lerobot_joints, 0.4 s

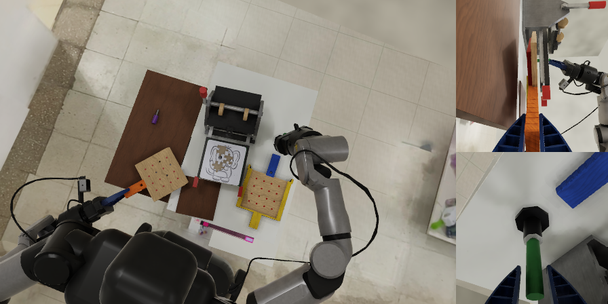R joints -93 -61 79 -70 73 -64 -110, 541 -177 90, 23 26 -94, -74 67 0, 25. L joints 58 49 -8 -115 -2 -54 -20, 168 226 35, 81 -59 0, 0 0 100, 12. Camera 228 -119 1245, 16 8 -98, 41 -91 0
{"right_j1.pos": -92.9, "right_j2.pos": -60.9, "right_j3.pos": 78.6, "right_j4.pos": -69.7, "right_j5.pos": 72.8, "right_j6.pos": -64.1, "right_j7.pos": -109.9, "right_grip.pos": 24, "left_j1.pos": 57.7, "left_j2.pos": 49.1, "left_j3.pos": -7.8, "left_j4.pos": -115.0, "left_j5.pos": -2.0, "left_j6.pos": -54.1, "left_j7.pos": -19.5, "left_grip.pos": 12}

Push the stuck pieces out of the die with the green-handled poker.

{"right_j1.pos": -93.4, "right_j2.pos": -61.2, "right_j3.pos": 78.5, "right_j4.pos": -69.7, "right_j5.pos": 72.5, "right_j6.pos": -64.7, "right_j7.pos": -109.9, "right_grip.pos": 0, "left_j1.pos": 57.7, "left_j2.pos": 49.1, "left_j3.pos": -7.8, "left_j4.pos": -115.0, "left_j5.pos": -2.0, "left_j6.pos": -54.1, "left_j7.pos": -19.5, "left_grip.pos": 0}
